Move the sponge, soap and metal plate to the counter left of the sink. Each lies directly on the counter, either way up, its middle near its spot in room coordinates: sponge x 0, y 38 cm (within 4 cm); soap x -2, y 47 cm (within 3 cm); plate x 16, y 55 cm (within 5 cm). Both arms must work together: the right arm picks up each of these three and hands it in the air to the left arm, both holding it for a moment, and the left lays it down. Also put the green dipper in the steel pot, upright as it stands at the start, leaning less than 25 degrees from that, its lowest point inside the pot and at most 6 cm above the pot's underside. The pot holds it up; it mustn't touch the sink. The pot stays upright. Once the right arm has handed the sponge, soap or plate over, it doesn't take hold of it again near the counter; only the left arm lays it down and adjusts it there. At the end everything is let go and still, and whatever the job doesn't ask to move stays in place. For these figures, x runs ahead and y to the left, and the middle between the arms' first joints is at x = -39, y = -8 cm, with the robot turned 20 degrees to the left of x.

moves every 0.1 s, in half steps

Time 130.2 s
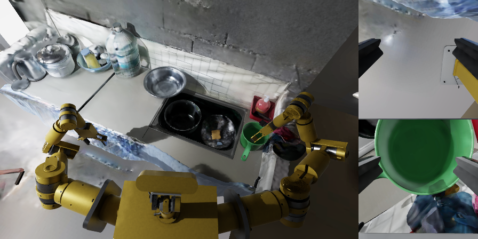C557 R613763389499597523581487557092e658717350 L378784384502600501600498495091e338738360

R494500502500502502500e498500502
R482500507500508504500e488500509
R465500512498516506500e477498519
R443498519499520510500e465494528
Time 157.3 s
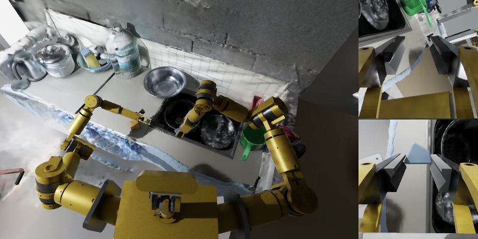C557 R500743384477594524539487591035e582682367 L480748395592530475514415450036e357743366

L546456467461504512500e524448541
L537466474467504512500e522452535
L529472480472502510500e518460527
L519480489480500509500e511470517
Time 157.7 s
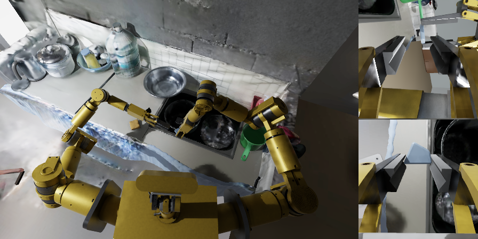C557 R500743384477594524539487591035e582682367 L487741390589530466521406472036e361734372

L510488493490500505500e507482510
L504494498e502492504
hold
hold
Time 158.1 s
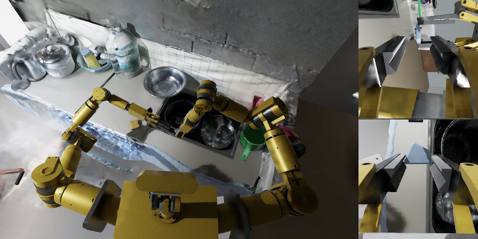C557 R500743384477594524539487591035e582682367 L488740389589530465522406475036e362733374

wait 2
L520506493e510502501
L555516479496498502500e528510502
L561518473e532512502
L533510480e520506501
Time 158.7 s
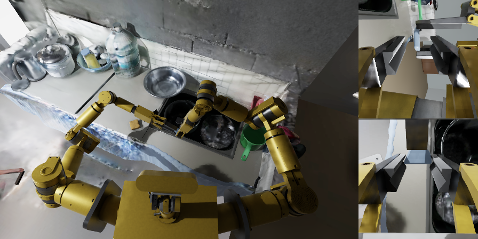C557 R500743384477594524539487591035e582682367 L496742386589530466523406476036e366734374

L508504494
hold
hold
hold
L500500498500500500464
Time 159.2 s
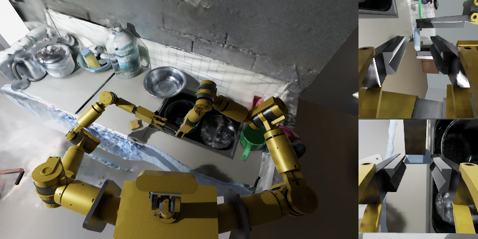C557 R500743384477594524539487591035e582682367 L497742386589530465523406477030e366734374

L500500500500500500464
L500500500500500500476
L500500500500500500492
L500500500500500500493
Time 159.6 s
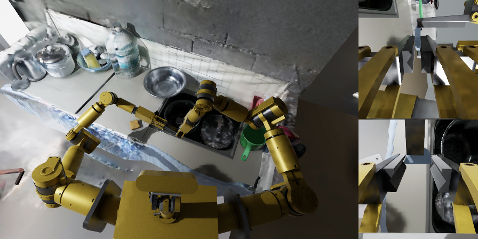C557 R500743384477594524539487591035e582682367 L497743386589530465523406477008e366734374

L500500500500500500493
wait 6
R500500500500500500514
R500500500500500500509
R500500500500500500506
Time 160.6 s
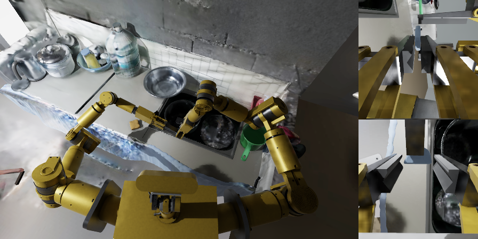C557 R500743384477594524539487591044e582682367 L497743386589530465523406477007e366734374

hold
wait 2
R504490498
R506480496
R504476496
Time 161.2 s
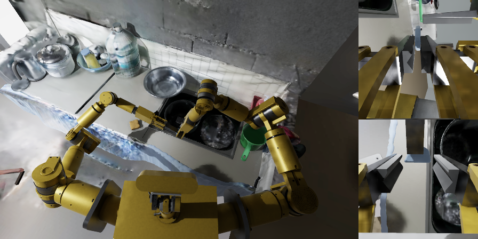C557 R500741384477594524539487591044e582681367 L497743386589530465523406477007e366734374

R504476496
R504486498
R500496500
hold
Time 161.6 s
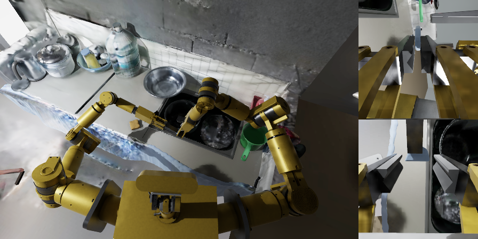C557 R501739384477594524539487591044e582679366 L497743386589530465523406477007e366734374

hold
L471526524503496510493e486492501
L392588584504480538493e446476497
L280644656504458568493e399456490
L342586609504470544493e429468490
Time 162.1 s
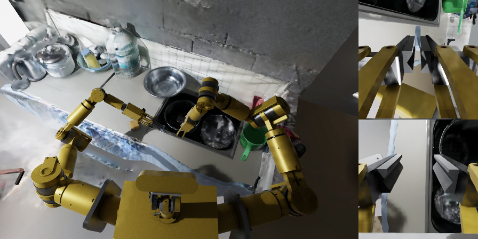C557 R501739384477594524539487591044e582679366 L471762404580556480554417482007e354729372

L286580618503460550493e419462480
L171604642498438574493e392450466
L271554597501456546493e424464472
L305526559500462534493e440472471
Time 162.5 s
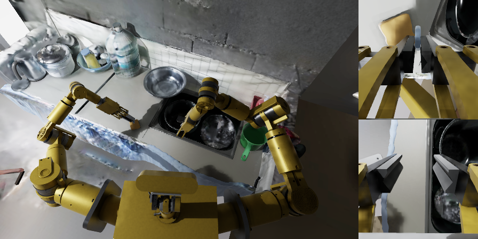C557 R501739384477594524539487591044e582679366 L421777425556583502583444506007e339722368

L316524544498464532493e450476473
L399506524499480516493e471486484
L480500505
hold
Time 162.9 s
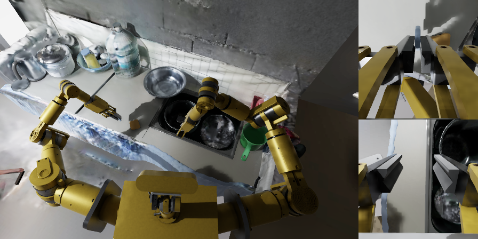C557 R501739384477594524539487591044e582679366 L403779429546589508587453517007e334719365

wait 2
L500512500
L500524500
L498530498
L498530498
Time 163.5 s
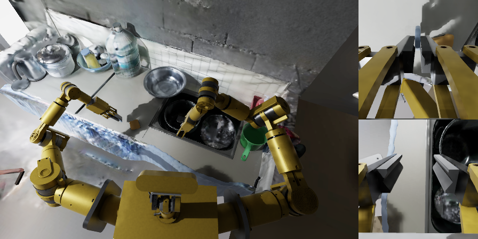C557 R501739384477594524539487591044e582679366 L404783430546588508587453517007e333721364

L500530498
L500530498
L500530498
L498528498
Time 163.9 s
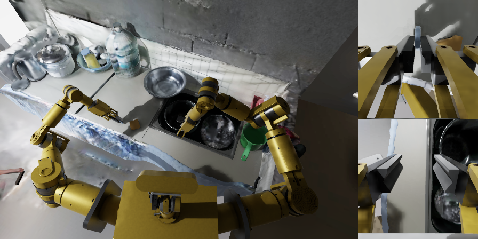C557 R501739384477594524539487591044e582679366 L404789430546588508587453517007e333723363

L498520498
L500510498500500500517
L500502498500500500517
L498502498500500500514
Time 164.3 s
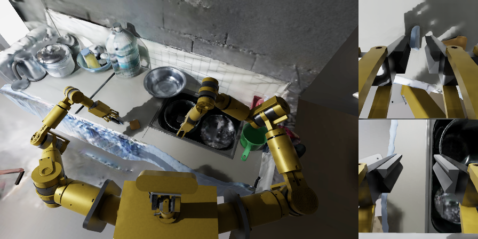C557 R501739384477594524539487591044e582679366 L404791430546588508587453517021e333724363

hold
hold
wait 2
L496490498
L490480499
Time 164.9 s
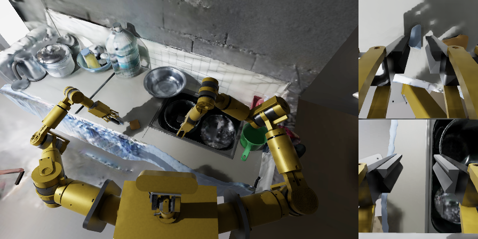C557 R501739384477594524539487591044e582679366 L404791429546589507587454517022e333724363

L488476501
L488474501
L488474499
L486474501
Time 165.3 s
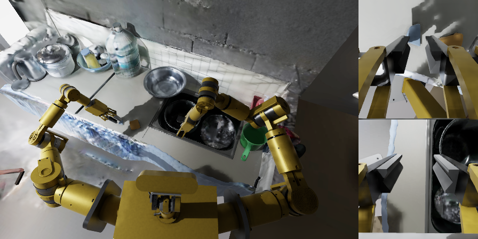C557 R501739384477594524539487591044e582679366 L401785428546589507587454517022e332721363

L486476501500500500517
L488474501500500500517
L494484500502500500511
L498494502
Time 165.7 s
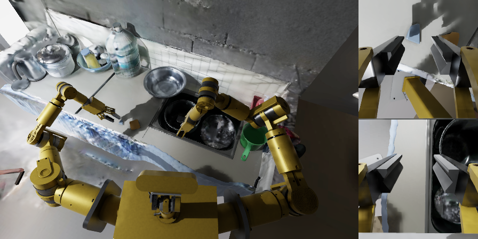C557 R501739384477594524539487591044e582679366 L399781428546589508587454516038e331720363

hold
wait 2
R504504506e502500502
R513512523496502500500e516508507
R527526545490502503500e537520514
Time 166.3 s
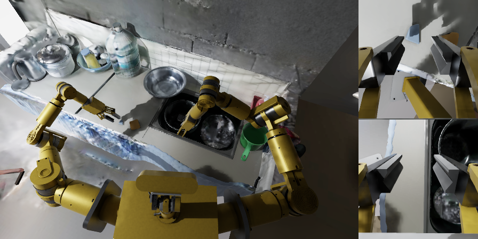C557 R502739385477595523539487591044e583680367 L399781428546588508587453516038e331720363

R544542566484502507500e557532519
R565556587482506509500e575542520
R586568603482508509500e587548517
R606582612483510511500e595552511
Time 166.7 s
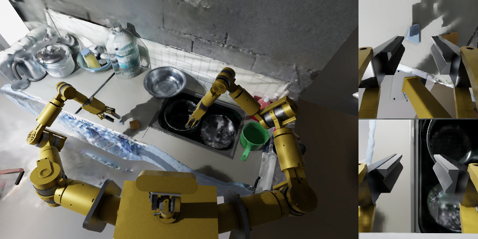C557 R516752405470595511540502591044e600689370 L399781428546588508587453516038e331720363

R629594619485514513500e604556504
R655602618489518511500e608554496
R674606609492520508500e607552486
R688606596496520506500e603548478
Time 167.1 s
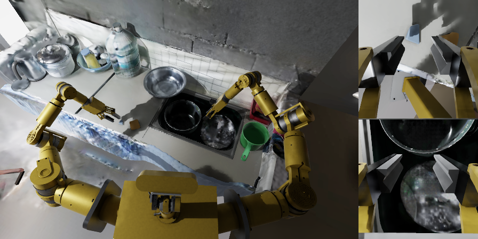C557 R547772429464593509548510587044e621699369 L399781428546588508587453516038e331720363

R693602577500520504500e595540473
R688594560502520500500e585534471
R669578541502516498500e565526472
R630556525502512498500e545516479
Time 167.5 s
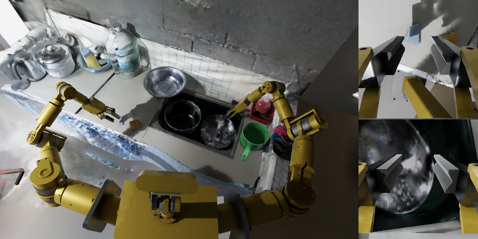C557 R581789441464592516558509581044e636705364 L399781428546588508587453516038e331720363

R581534512500508498500e525510487
R532514502e508504496
R506504500
hold
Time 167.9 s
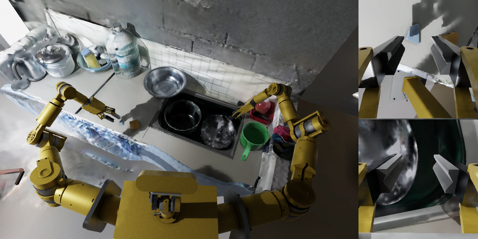C557 R589792442465592516560508580044e639707362 L399781428546588508587453516038e331720363

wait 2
R490522503e492510502
R474566505e476530505
R470576502e474536505
R482544495e484522503
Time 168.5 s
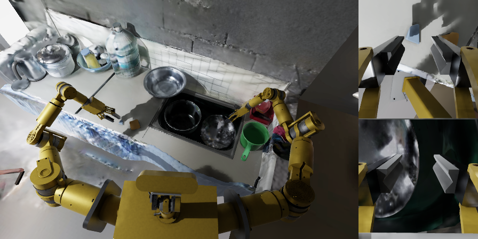C557 R585802443465592516560509580044e636711363 L399781428546588508587453516038e331720363

R494514496
R498502500
hold
hold
R500500498500500500460
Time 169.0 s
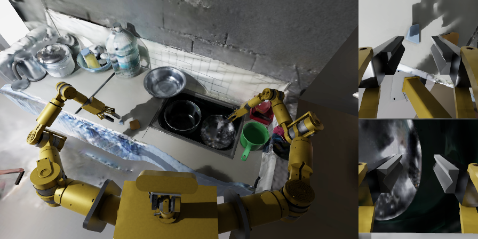C557 R584803443465592516560509580038e636712363 L399781428546588508587453516038e331720363

R500498500500502500460
R500500500500500500468
R500500500500500500486
R500500500500500500486
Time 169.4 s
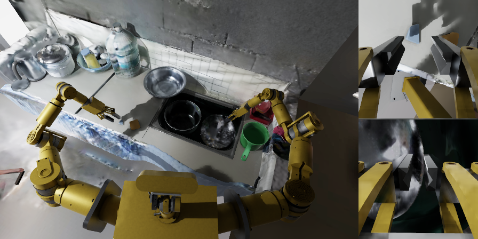C557 R584803443465592516560509580015e636712363 L399781428546588508587453516038e331720363

R502500500500500500486
R500490494
R497480490
R497476490
R497474490
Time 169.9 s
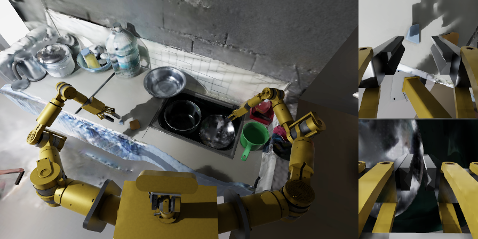C557 R583799441465592516559509580013e638711363 L399781428546588508587453516038e331720363

R497474490
R499476490
R497476488
R495476486
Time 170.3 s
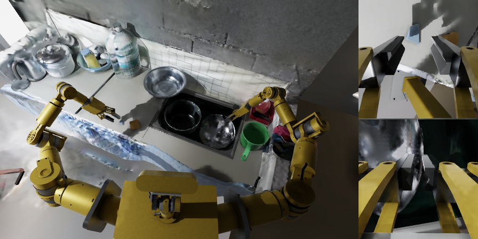C557 R582795438465592516559509580010e641709361 L399781428546588508587453516038e331720363

R495476486
R495476486
R495476486
R495476486
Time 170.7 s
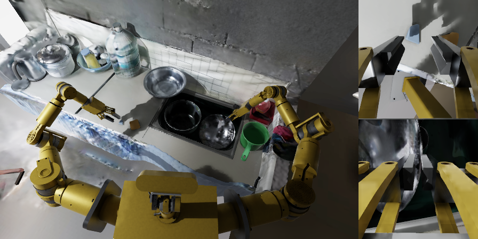C557 R581790435465592516560509580008e644707360 L399781428546588508587453516038e331720363

R495478486
R495478486
R495478486
R495478486
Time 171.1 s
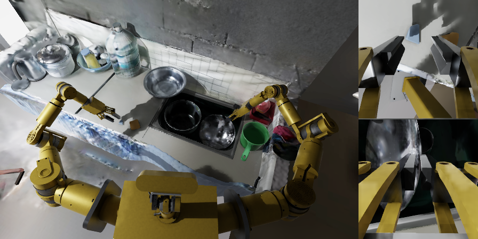C557 R580786432465592516560509580006e646705359 L399781428546588508587453516038e331720363

R493478484
R493478484
R493478486
R493478486
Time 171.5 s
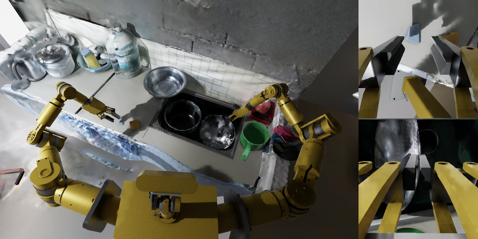C557 R578781428465592516560509580004e648703358 L399781428546588508587453516038e331720363

R493476486
R493476486
R493476488
R493476488
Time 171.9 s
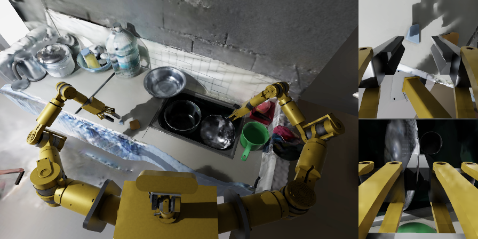C557 R577777426465592516559508580002e649701358 L399781428546588508587453516038e331720363

R493476490
R493474490
R494472494
R496472498
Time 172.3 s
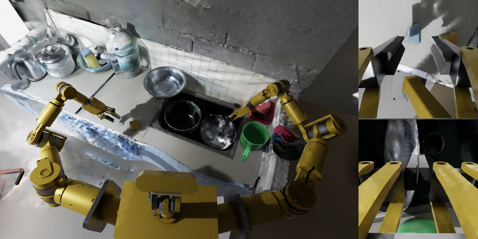C557 R576772423466593516560508580002e649699357 L399781428546588508587453516038e331720363

R496472500
R496474500
R498474502
R498474502
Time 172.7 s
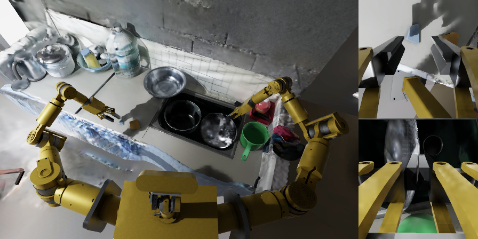C557 R576767423466593516560508580002e649697358 L399781428546588508587453516038e331720363

R498472502
R498474502
R498474502
R498474502
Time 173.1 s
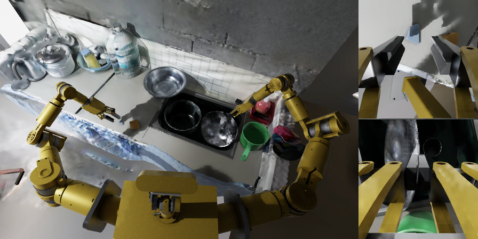C557 R576762423466593516560508580002e648694358 L399781428546588508587453516038e331720363

R496474502
R496474502
R498474502
R498474502
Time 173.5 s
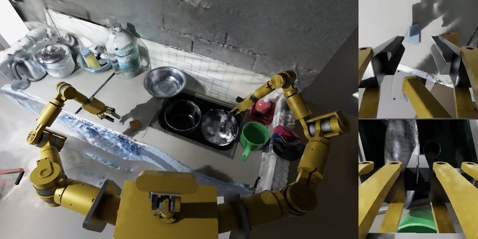C557 R576757423466593516560508580002e647692359 L399781428546588508587453516038e331720363

R498482502
R498492502
hold
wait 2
R478492503500502504498e492502504
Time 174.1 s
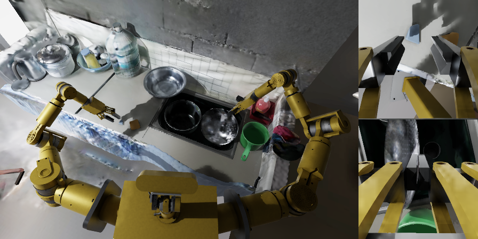C557 R575755424465592516560509579002e645692360 L399781428546588508587453516038e331720363

R424472510499504518498e473510518
R359444516494508536498e450522529
R315420514489510549498e428534538
R294400505483510557498e416542539
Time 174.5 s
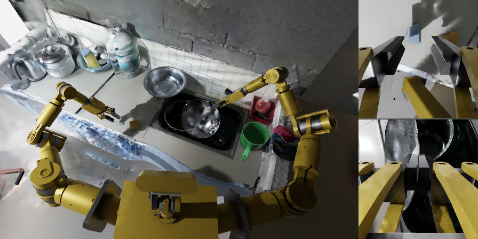C557 R550744427446583516561525575002e637695364 L399781428546588508587453516038e331720363

R302392497475510561498e414546533
R333396491473510558498e421544524
R375412491474508545498e437536516
R428446494483504527498e456522508
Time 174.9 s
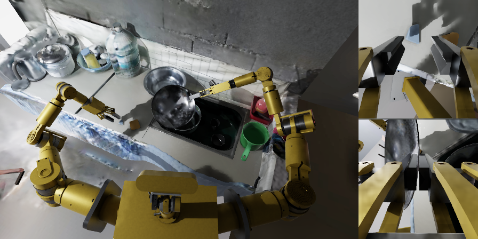C557 R515721427417556509548562562002e622704369 L399781428546588508587453516038e331720363

R470480498493500510498e480508503
R492498498
hold
hold
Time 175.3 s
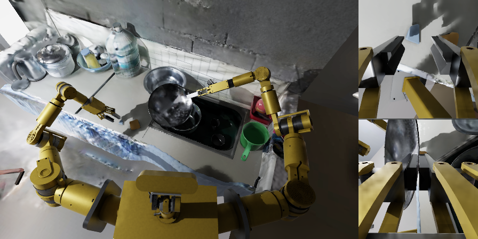C557 R512720427416554508547564561002e619705370 L399781428546588508587453516038e331720363

hold
L579434508515516481500e511498509
L734272501551554441500e532492528
L684312496541544454500e527492525
L682260452549548449500e534488530
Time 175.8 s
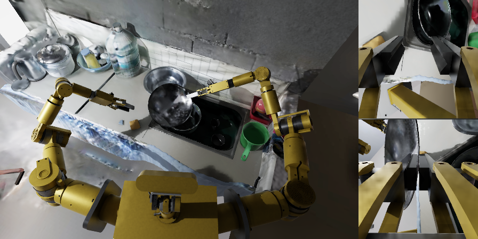C557 R512720427416554508547564561002e619704370 L428752429569571512572432484038e334719366

L630322457538536462500e523492521
L591350449530526470500e521494517
L548416467517516483500e513496509
L517470487506506494500
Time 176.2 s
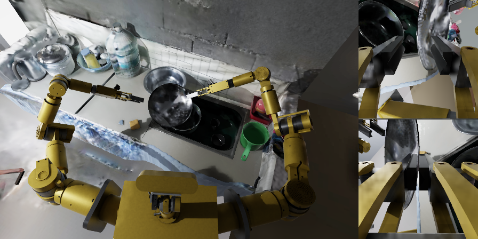C557 R512720427416554508547564561002e619704370 L450720419586549509548425454038e339717369

hold
hold
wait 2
L524512505e514504507
L567534514e537514518
